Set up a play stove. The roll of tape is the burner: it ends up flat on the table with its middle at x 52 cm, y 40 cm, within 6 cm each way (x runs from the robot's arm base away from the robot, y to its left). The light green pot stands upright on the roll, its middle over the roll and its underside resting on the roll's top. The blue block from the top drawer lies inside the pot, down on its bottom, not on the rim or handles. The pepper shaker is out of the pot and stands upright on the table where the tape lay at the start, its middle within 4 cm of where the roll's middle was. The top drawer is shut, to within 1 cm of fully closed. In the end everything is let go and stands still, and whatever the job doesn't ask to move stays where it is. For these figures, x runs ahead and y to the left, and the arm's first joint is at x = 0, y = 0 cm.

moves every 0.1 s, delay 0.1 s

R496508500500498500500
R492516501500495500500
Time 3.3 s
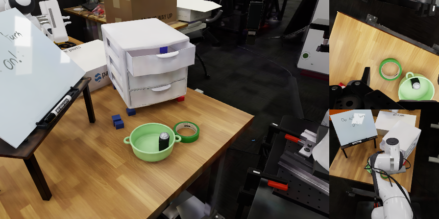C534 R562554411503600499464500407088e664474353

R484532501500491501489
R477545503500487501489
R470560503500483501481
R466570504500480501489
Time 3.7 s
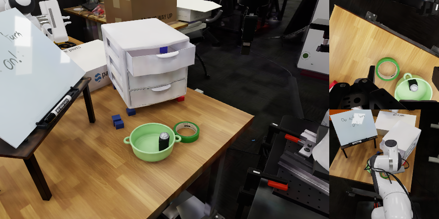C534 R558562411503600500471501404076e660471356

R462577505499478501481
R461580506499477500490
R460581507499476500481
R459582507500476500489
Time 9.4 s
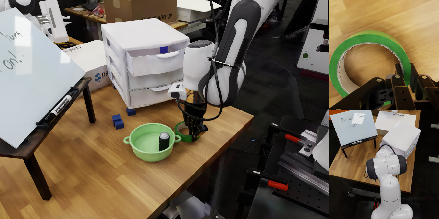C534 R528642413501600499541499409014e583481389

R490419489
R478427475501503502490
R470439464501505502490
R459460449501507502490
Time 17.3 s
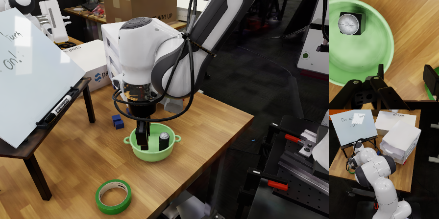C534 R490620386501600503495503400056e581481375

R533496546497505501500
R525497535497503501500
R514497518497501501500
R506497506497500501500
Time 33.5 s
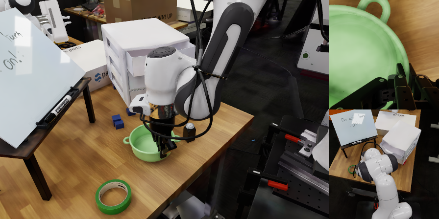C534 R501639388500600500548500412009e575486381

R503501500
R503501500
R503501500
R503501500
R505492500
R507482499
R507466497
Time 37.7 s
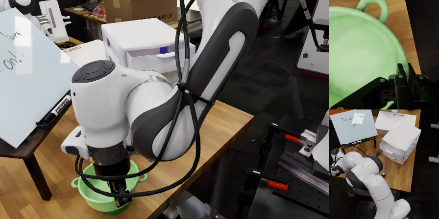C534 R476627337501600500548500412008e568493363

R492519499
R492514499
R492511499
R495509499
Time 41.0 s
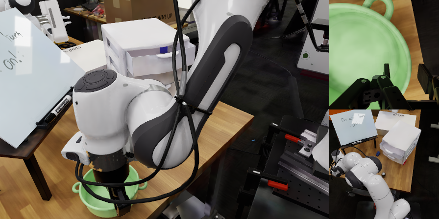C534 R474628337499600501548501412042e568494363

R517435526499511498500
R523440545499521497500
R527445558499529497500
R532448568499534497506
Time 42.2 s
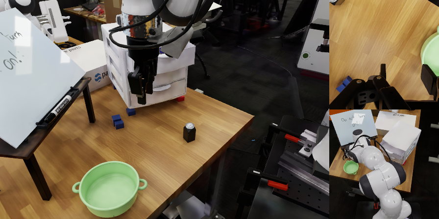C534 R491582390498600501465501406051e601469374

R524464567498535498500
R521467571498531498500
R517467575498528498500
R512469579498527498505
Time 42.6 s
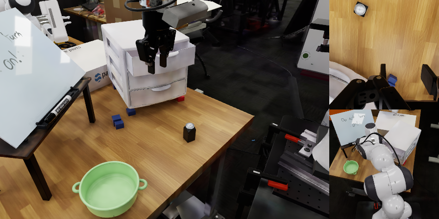C534 R499572412499600501436500424051e608467377

R508471581498527498505
R504476575498525498500
R499482570498524498500
R495489555498519497500
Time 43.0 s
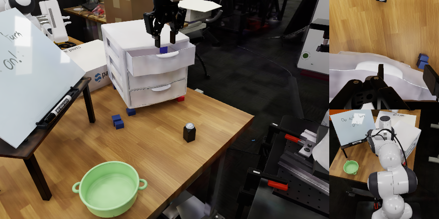C534 R504563436498600502418499443056e609467381

R493494544498516497500
R491498526498510497500
R491499513498506497500
R492499504498503497500
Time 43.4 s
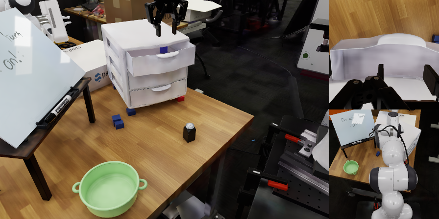C534 R504561449498600502411499455056e605469384

R494499501498502497500
R495499500498502498500
R495499500498502498500
R495499501
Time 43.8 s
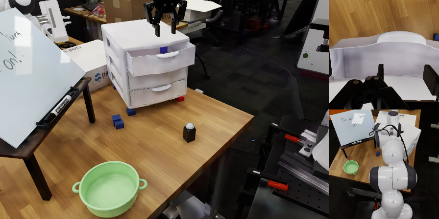C534 R504561449499600501410499456056e604469385

R495499502
R497500502
hold
hold
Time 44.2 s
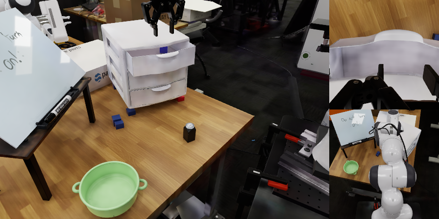C534 R502561450500600500410500457056e602470385

hold
R501499499
R501499499
R501499499
R502499499
R502499499
R502499499
R502499499
R499509500
R497519502
R496531503
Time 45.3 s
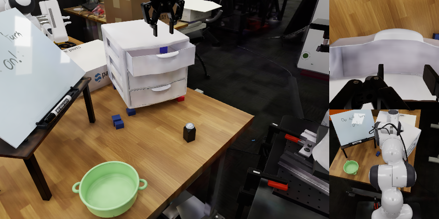C534 R502561450500600500409500458056e601470386

R495542504
R494548505501501501500
R494550506
R497539499
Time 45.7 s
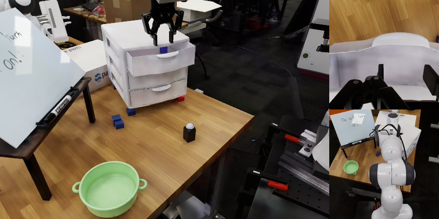C534 R502571450501600499409501458056e599472387

R501528493
R507515484
R512507477
R518502466
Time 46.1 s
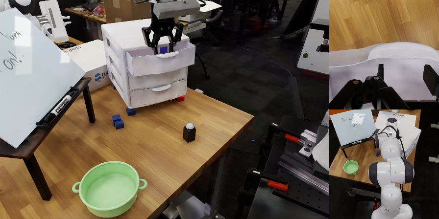C534 R503579448502600499409501459056e597472387

R523500455
R528500446
R530500441
R532500439
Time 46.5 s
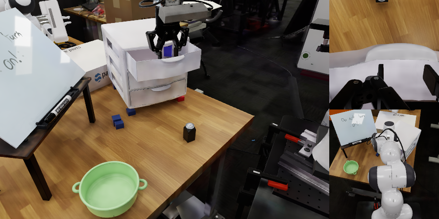C534 R507579437501600498409500459056e603469383

R533500440
R533500441
R533500442
R533500443502499502500
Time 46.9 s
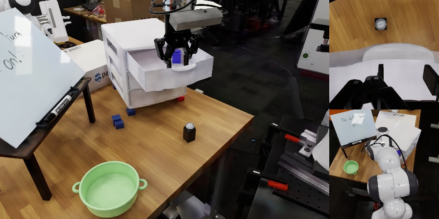C534 R514579420502600498409501459056e614466378

R533500443502499502500
R531500446502499502500
R529501449503500503500
R525501459503500503500
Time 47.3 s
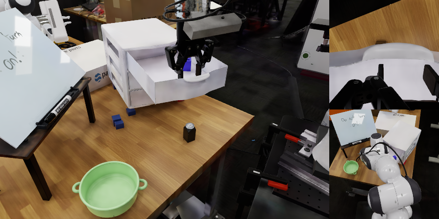C534 R522579404503600498409501459056e625464374

R521501467502499503500
R517499475502499503500
R514498479502499503500
R509485487
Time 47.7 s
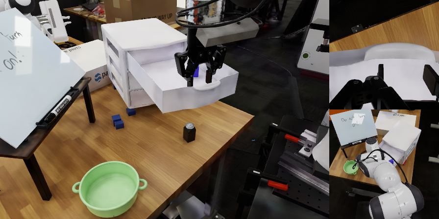C534 R527579394502600499409501459056e633464371

R506473493
R503469509
R502470522
R499478545
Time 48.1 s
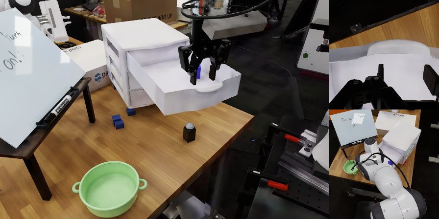C534 R528571393499600499409499460056e638464370

R497487565
R496493582501498499506
R494498591501498498506
R492500588501497497500
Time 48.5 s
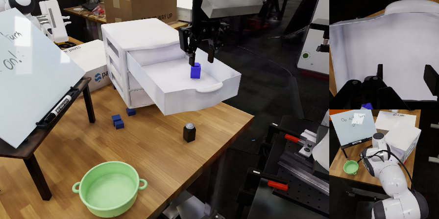C534 R528567409497600500408497461060e638464371

R491502582501497497500
R490503566501496497500
R491503554501496497500
R493503534501496497500
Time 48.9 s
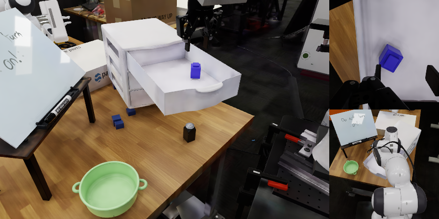C534 R527566431497600500408497461062e630464375

R494502520501497497500
R496502510500497498500
R497501506500497498500
R498501505500497498500
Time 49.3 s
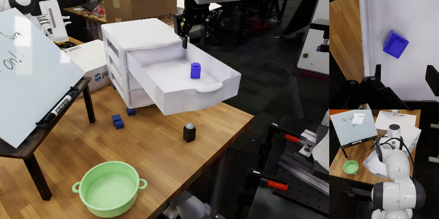C534 R526567437499600500408499461062e625464377

R499502505500497499500
R499502505
R499502504
R499501502
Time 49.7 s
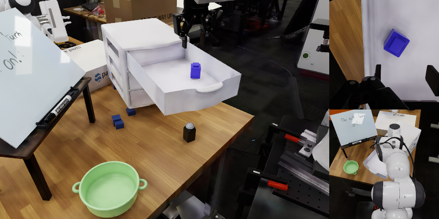C534 R526567438500600500409499459062e624464378

hold
hold
hold
hold
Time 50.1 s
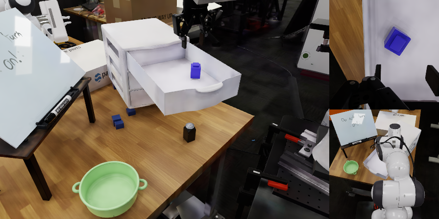C534 R526567438500600500409500459062e623464378

R501500498500496500500
R501500498500492499500
R502501497501485499500
R502501497501479499500
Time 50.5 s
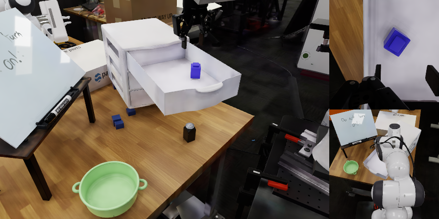C534 R526567438500600499411500454062e623464378

R503502496501472499500
R503503495501467499500
R504504495501464499500
R505505494501463499500
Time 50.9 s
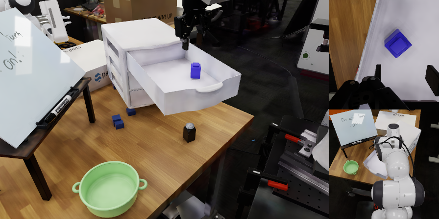C534 R525567437501600500427501431062e623464378

R505507494501462499500
R506508494501461499500
R505508495501462499500
R505509495501462499500
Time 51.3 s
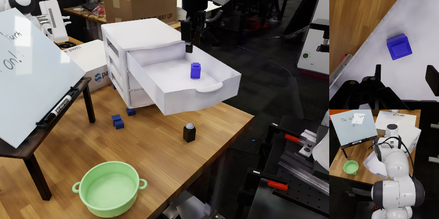C534 R526568435502600500459501409062e623464378

R503512496501468500500
R502516496501474500500
R502531498501484501500
R501544501502491502500
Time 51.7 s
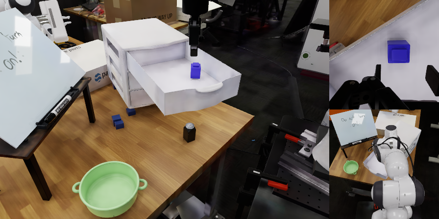C534 R527571433504600500489501401062e623464378

R502548501502496502500
R502546501502498502500
R502534500
R502524499501499503500
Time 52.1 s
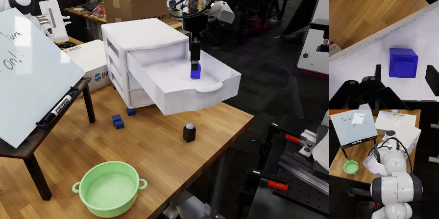C534 R528583433505600501494502400062e618465380

R501513499501499503500
R501507499501500503500
R500503499501500504500
R500503499501500504500
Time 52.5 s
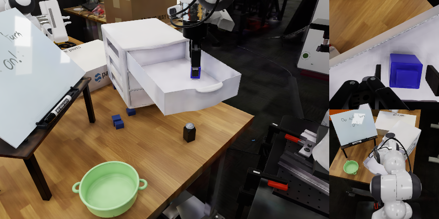C534 R528587433506600502495502400062e616465380

R500503499501500503460
R501503498500500503460
R501502498500500503460
R501500498500500502460
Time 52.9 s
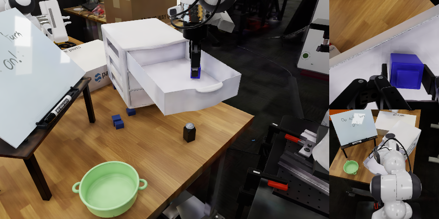C534 R528588434504600502495503400043e616465380

R501498498500500502463
R502498498500500501464
R502499498499500501464
R501499498
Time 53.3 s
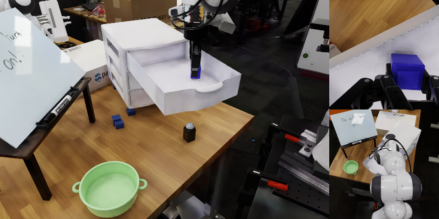C534 R528588433503600503495503400037e617465380

hold
hold
hold
hold
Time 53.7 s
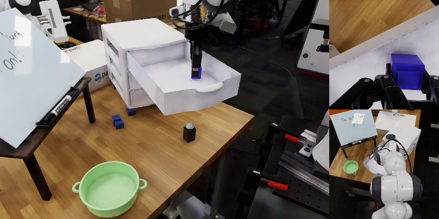C534 R528588433503600502495502400037e618465380

hold
R502489500
R504479499
R504459499
R505443498
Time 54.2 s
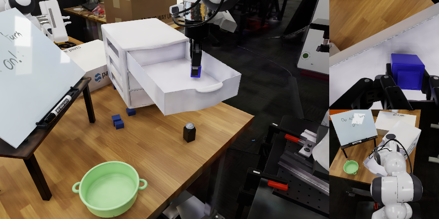C534 R528585433501600502495502400037e620465379

R500434496
R495431493
R485446480502500497490
R475463469502501496490
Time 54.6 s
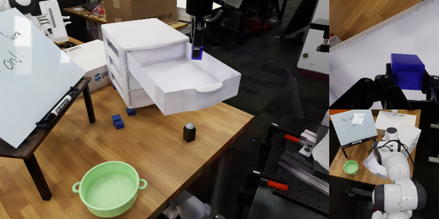C534 R527568431499600500496500400037e627464377

R462482452502502495490
R451495440502502495490
R444502432501503495490
R440506429500503495490
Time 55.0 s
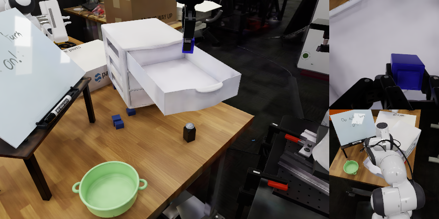C534 R517560417498600502497502400037e627464375

R439508429500503495490
R438509430500503495490
R443512436500505495490
R447516441500507495490
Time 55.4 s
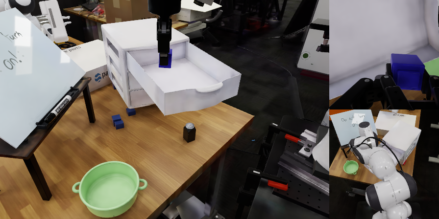C534 R501561395498600502498502400037e616465374

R455525452500509495490
R461534460500510495490
R463550463500512496490
R462562462500513497490
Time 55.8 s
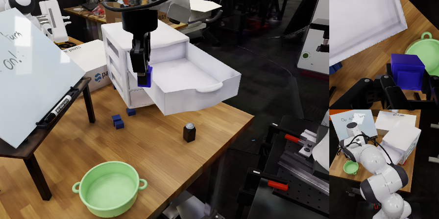C534 R489567380500600501492501400037e604468372

R460574459499514498490
R459582456499515498490
R459585456499515498490
R460587457500515498490
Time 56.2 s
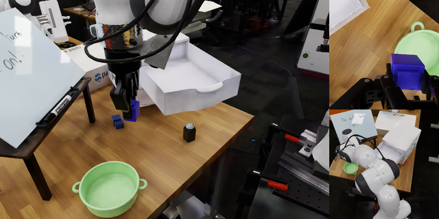C534 R481587369501600500481500402037e591474371

R462581461500514498490
R465575464500513499490
R470561470500510499490
R474549475500509499490
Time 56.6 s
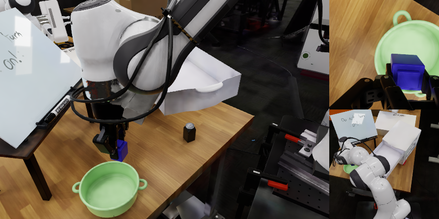C534 R472609359501600499470500405037e576484368

R481531483500506499490
R486519489500505499490
R491510492500504499490
R494507493500503499490
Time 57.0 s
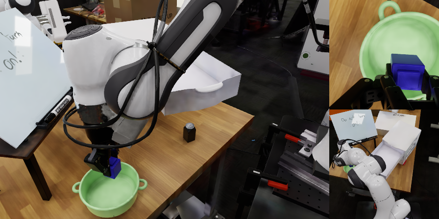C534 R468617355501600499466499406037e570491366

R496507494501503499490
R497508494501503498490
R498508494
R499507496
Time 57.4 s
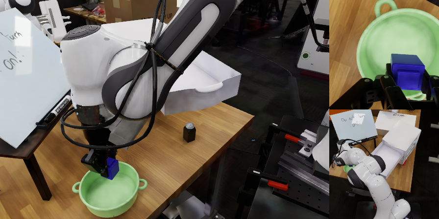C534 R467617354501600499464499407037e569492366

R500504499
hold
R501498503
R501497503
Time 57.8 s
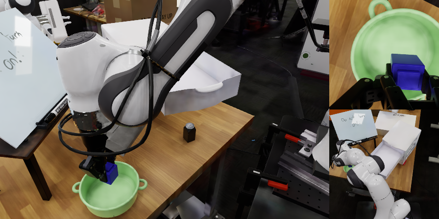C534 R466619353502600499463500407037e567494365

R502498503
R502499503
R502499502
R502499501
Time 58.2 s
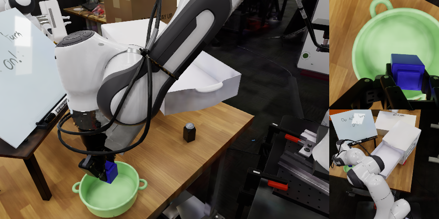C534 R466619353503600499463500407037e567494365

R502499501
R502499500
R502499500
R500508499
R498518498
R497531497
R495542495
